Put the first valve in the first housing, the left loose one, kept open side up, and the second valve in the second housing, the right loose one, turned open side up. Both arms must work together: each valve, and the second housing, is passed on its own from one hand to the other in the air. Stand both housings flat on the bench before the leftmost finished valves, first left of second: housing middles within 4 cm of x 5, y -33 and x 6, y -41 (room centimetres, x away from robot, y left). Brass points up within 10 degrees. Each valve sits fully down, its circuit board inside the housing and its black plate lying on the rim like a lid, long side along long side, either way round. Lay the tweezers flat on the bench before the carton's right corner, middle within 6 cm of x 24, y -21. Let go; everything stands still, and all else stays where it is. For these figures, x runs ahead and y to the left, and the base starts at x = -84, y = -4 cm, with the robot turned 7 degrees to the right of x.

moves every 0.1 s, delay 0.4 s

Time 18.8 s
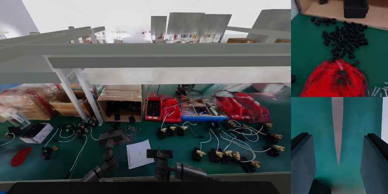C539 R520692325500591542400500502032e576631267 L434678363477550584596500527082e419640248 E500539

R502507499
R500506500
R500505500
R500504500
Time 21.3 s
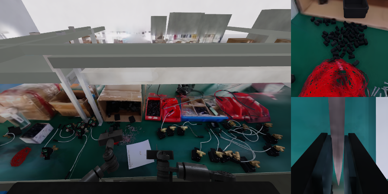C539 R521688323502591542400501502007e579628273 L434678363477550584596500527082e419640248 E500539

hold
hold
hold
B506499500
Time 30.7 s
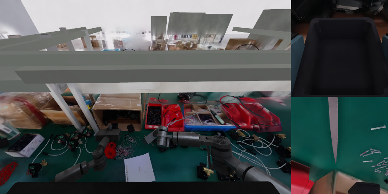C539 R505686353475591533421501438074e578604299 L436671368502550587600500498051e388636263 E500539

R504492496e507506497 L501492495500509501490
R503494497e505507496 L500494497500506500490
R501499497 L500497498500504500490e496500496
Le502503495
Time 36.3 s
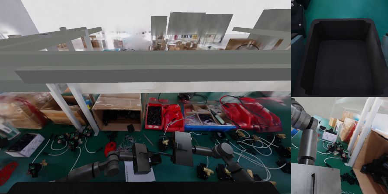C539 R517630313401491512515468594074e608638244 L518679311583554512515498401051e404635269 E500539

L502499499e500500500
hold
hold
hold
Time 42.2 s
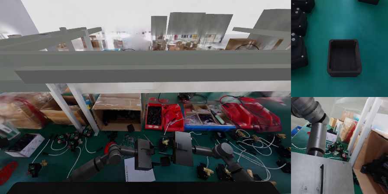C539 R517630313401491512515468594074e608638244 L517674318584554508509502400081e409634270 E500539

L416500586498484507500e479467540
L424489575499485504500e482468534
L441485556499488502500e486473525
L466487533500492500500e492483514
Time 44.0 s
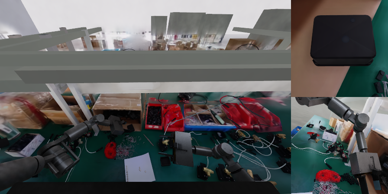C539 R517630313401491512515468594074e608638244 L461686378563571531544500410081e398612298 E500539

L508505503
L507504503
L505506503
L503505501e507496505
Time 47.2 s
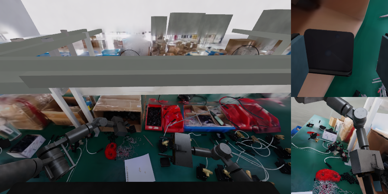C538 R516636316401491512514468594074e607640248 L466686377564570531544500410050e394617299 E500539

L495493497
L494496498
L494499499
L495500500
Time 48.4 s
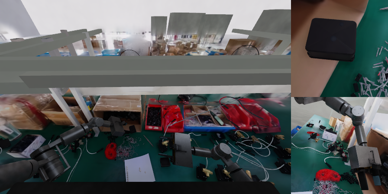C538 R516636316401491512514468594074e607640248 L461685376563571531544500410081e389618298 E500539

L498500500
L498500500
L498501500
L498501500
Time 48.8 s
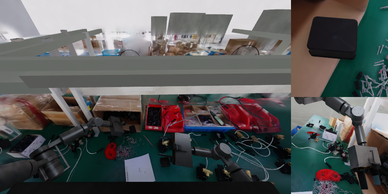C538 R516636316401491512514468594074e607640248 L460685376563571531544500410081e388618298 E500539

L497500501
L497500501
L498500500
hold
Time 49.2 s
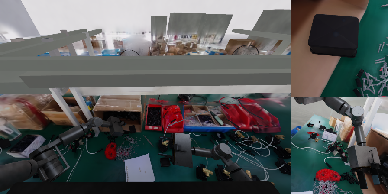C538 R516636316401491512514468594074e607640248 L459685376564571531544500410081e388618298 E500539

hold
hold
hold
L502502501
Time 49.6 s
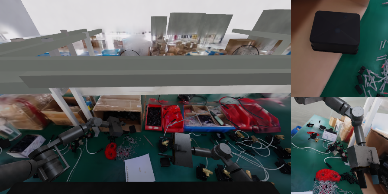C538 R516636316401491512514468594074e607640248 L458686376563571531544500410081e388618298 E500539

L503504502500499500500
L505505504
L506507505500498500500
L507507505
L507507504500498500500
L504504503
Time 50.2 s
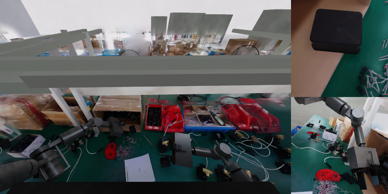C538 R516636316401491512514468594074e607640248 L459688377563571532545500411081e390618298 E500539

L504504502
L505505503
L505504503500499500500
L505504503
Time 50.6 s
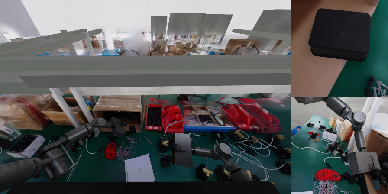C538 R516636316401491512514468594074e607640248 L461691379562571533547500412081e395617299 E500539

L504504503
L504503502
L504502502
L503501501
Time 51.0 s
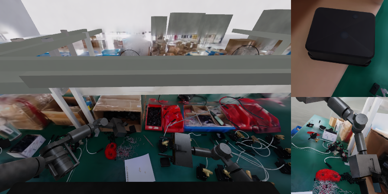C538 R516636316401491512514468594074e607640248 L463694380561571534548501412081e399616301 E500539

L503501501
L503502502
L503501502
L502501502
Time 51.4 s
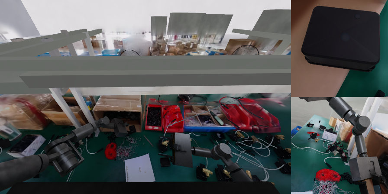C538 R516636316401491512514468594074e607640248 L465695381561571534548500412081e403613303 E500539

L502501501
L503500502
L502500501
L501502501e504497502
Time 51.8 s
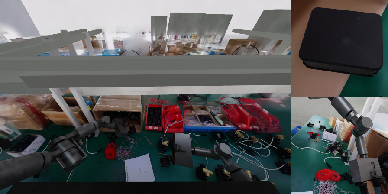C538 R516636316401491512514468594074e607640248 L465696381561571534548501412081e406611305 E500539

L501502501e505497503
L501502501
L503502501
L502503501
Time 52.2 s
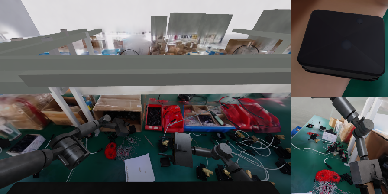C538 R516635316401491512514468594074e607640248 L467695382562571534548500412081e408609306 E500539

L502502501
L501502501
L502502501
L502502502
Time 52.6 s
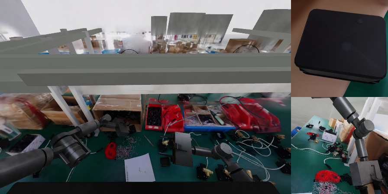C539 R517632313401491513515468594074e607638244 L468693379562571534548500412081e410605304 E500539

L501502501
hold
hold
hold
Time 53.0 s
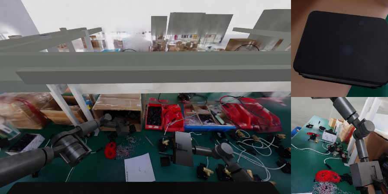C539 R517631313401491513515468594074e608638244 L469692379562571534548501412081e411605304 E500539

hold
hold
hold
hold
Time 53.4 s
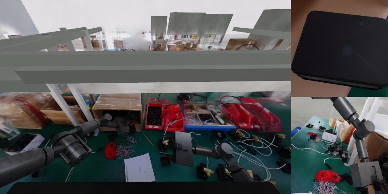C539 R517630313401491513515468594074e608638244 L469692379562571534548501412081e411604304 E500539

L501501501
L502502501
L502502501
L502501501
hold
L500501501500500499468
L500500501500500499468
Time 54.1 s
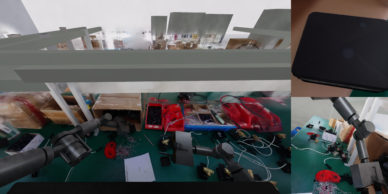C538 R515628319401490511514468594074e607637251 L466690385561571535549501413081e409603309 E500539

L500500500500500500482
L500500500500500500482
L500500501500500500482
L501498500
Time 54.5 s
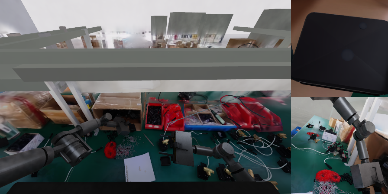C538 R515628319401491511514468594074e607637251 L466690385561571535550500413068e409603309 E500539

L500496500
L500493500
L500489500
L500488497
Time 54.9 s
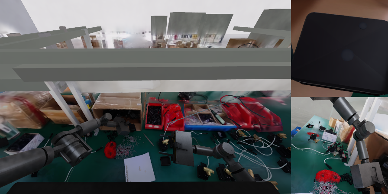C538 R515627319401491511514468594074e607636251 L466690385561571535549500413068e409602309 E500539

L500489494
L501489493
R500504499 L501489492
R500505499 L501488492
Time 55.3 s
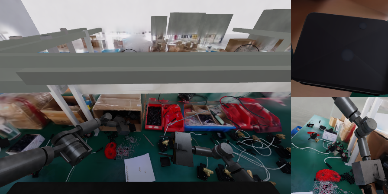C539 R517631313401491512515468594074e608636244 L469690380562571534548500412068e411602304 E500539

R500506499 L501488492
R500507499 L501489492
R500507499e499506499 L501489492e458537479
R500507499e501515498 L501489492e451546477
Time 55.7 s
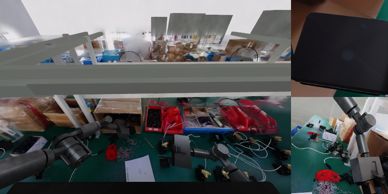C537 R514630317401491512514468594074e603628249 L465686379561571534549500413068e407598304 E500539

R500513499e501513499 L502494483e461534482
R500509500 L502494486
R500504500 L500492492
L500492493
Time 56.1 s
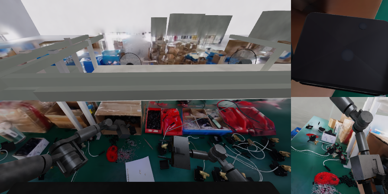C538 R520641313401491511514468594074e608637245 L472692374561571536551500414068e407612296 E500539

L501492492
L500493494
L500496495
L500498498
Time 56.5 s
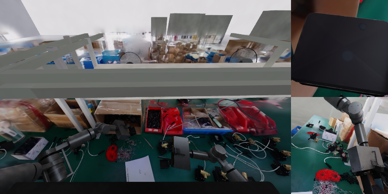C538 R521641314401491511513468594074e610637247 L474686370561571535550500413068e399617292 E500539

hold
hold
hold
L502501499500499498490e500502499
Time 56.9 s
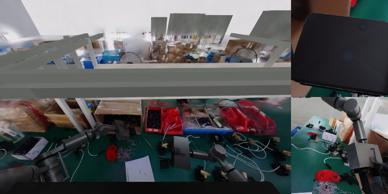C538 R521641314401491511513468594074e610637247 L474684368561571535550500413068e396619290 E500539

L508502495499497495490e500506494
L515502489498495492490e501511488
L522501483497493489490e500515482
L527500476495491485490e500518477
L531496470494490481490e500520471
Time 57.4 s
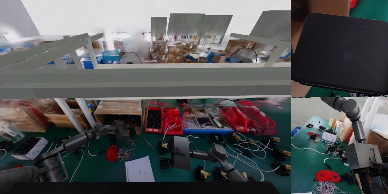C538 R521641314401491511513468594074e610637247 L475684367563569536552498414068e396620288 E500539

L533491465492489477490e500521467
L534484460490489474490e501521464
L532477457489490473490e501519461
L528471455488491471490e501517459
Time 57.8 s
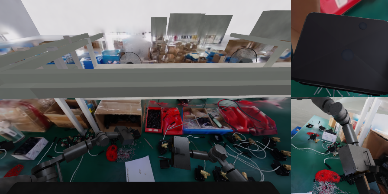C538 R521641314401491511513468594074e610637247 L487683358572555542560479423068e396627278 E500539

L523465456487492470490e501515459
L517462458486493470490e500512460
L510459462486493470490e500509461
L505462464488495473490e501507462
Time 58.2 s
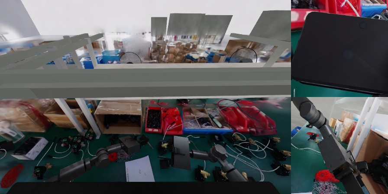C538 R521641314401491511513468594074e610637247 L502669338584524549552438441068e397635260 E500539

L500465470489497476490e501505468
L498470477491498480490e500503474
L497479484494498486490e501502481
L498488491496499492490e500501489
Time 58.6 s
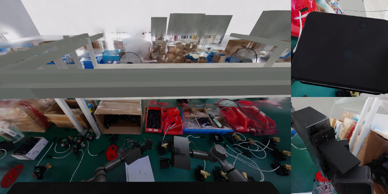C538 R521641314401491511513468594074e610637247 L506653324584498555526413458068e397639247 E500539

L499496496e500501496
hold
hold
hold
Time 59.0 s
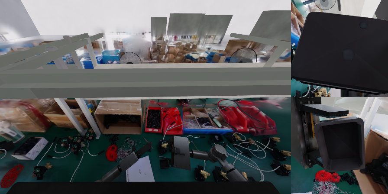C538 R521641314401491511513468594074e610637247 L506643317581485557506406467068e397640238 E500539

hold
R498502501501500500500
R495502501503500500500
R491502502505501500500
R488503503507501500500
R487502503507500500500
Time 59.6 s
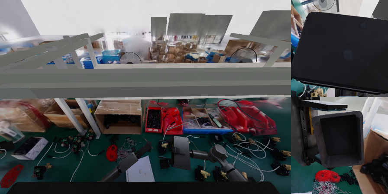C538 R520641314401491511514468594074e609637247 L506642316580485557505406467068e397640237 E500539

R487502503506500500500
R487501503503500500500 Le504501495
R487499502 Le505501494
R487499502
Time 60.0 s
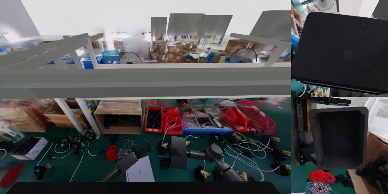C538 R516642315401490511514459590074e606637248 L506642316580485557505406467068e398640237 E500539

R487499501
R489499501
R491499501
R493499501
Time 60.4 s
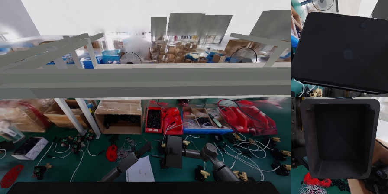C538 R510642316401490511514456589074e602637250 L505642316580484558505406468068e398640236 E500539

R495500500
R498500500500500500467
R499500500500500500467
R500500500500500500482
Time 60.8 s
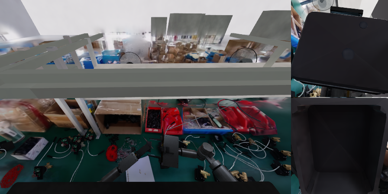C538 R506642317401490511514456589074e600637251 L505642316580484557505406467068e398640236 E500539

R500501500500500500491
R500501500500500500491
R500500500500500500491
L500501501500500500514
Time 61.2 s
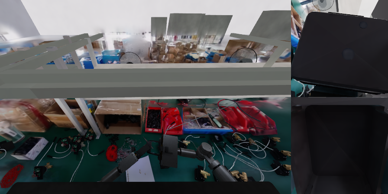C538 R506642317401490511515456589051e599637251 L505642316580484557505406467068e398640235 E500539

L500501500500500500514
L500501500500500500507
hold
hold
hold
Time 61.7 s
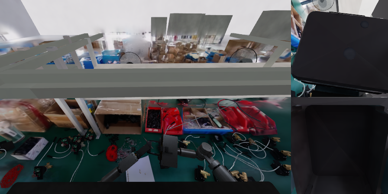C538 R506642317401490511514456589051e599637251 L505642316580484557505406468081e399640235 E500539

R501499501 L499498499
R503497502 L497496497
R506494504 L494494496
R507492505 L493492495
R507491505 L493491495e498500487
R508491505 L492492495e498499487
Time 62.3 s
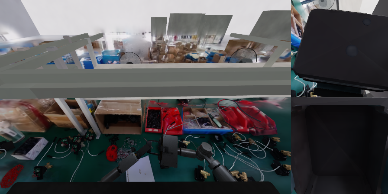C538 R506640317401489511514457589051e600637252 L505641316580484557505405468081e398640234 E500539

R508492505 L492492495
R508492505 L493492495
R508491506 L493492495
R507491506 L492492495
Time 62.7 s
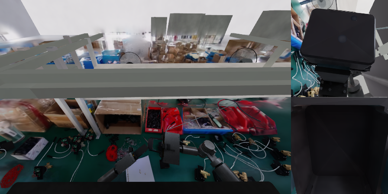C538 R509637319401490511514457589051e602637253 L502637314580484557505406468081e396640230 E500539

R506494504 L494494496
R504496503 L496495497
R502498501 L498498498
hold
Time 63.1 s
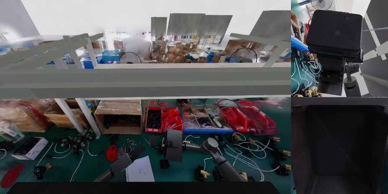C538 R512633322401490511514457589051e604636254 L499633311580484557505405468081e395639226 E500539

hold
hold
R498503498501499498490e500500502
R493512490504494493490e502498507
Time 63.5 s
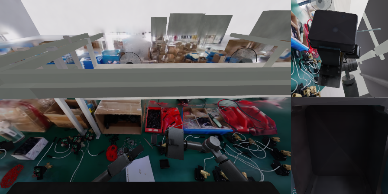C538 R513632322401490510514456589051e605636256 L498632311580484557505405468081e393639225 E500539

R488525479506489486490e505496513
R488538472509485480490e508494517
R495550468511481474490e509491522
R506560470513480469490e510489525
R520567476515480466490e510487526
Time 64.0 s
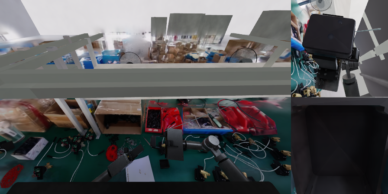C538 R510640316400505498496449586051e607634260 L498632311580484557505405468081e393639225 E500539

R536570484516480463490e510486526
R551566495517481462490e510484526
R561557507518483463490e510484525
R567545517518485465490e509484522
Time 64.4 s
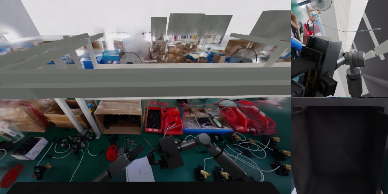C538 R513664304415548477452446569051e610630269 L498632311580484557505405468081e393639225 E500539

R566533524517487468490e507485519
R560522527515490473490e506487516
R550512525513492478490e506489513
R537505520510494484490e504492509
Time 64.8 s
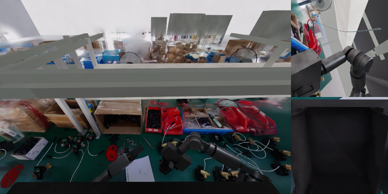C538 R539689307462591480412472538051e614623279 L498632311580484557505405468081e393639225 E500539

R521502512506497491490e502496505
R507501504502499497490e501499502
hold
hold
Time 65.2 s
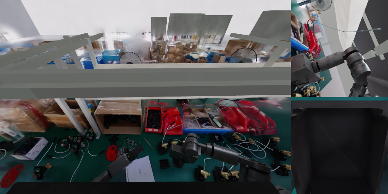C538 R561696317497600497403498523051e616619285 L498632311580484557505405468081e393639225 E500539

hold
hold
R500503500 L500500500503499502492
R500506500 L500500500505499503492
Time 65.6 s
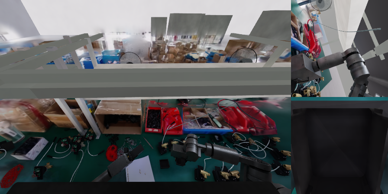C538 R563696319500600499403500522051e616618285 L498632311580484557505405468081e393639225 E500539

R500509501 L500501500505499503500
R500511501 L500501500505499504500
R500512500499500500490 L500501500505499504500
R500512500 L500501500505499504500
R500510501 L500500500506499505500
R500508500 L500500500508498505500
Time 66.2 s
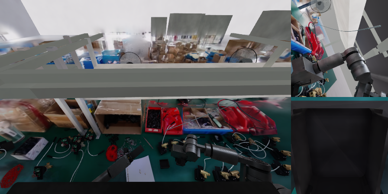C538 R564699319500600499403500523051e616618285 L498632310580484557511409460074e394639224 E500539

R500506500 L500501500509498506500
R500505499 L500501500510498507500
R500504500 L500500500510498507500
R500504500 L500501500509498507500
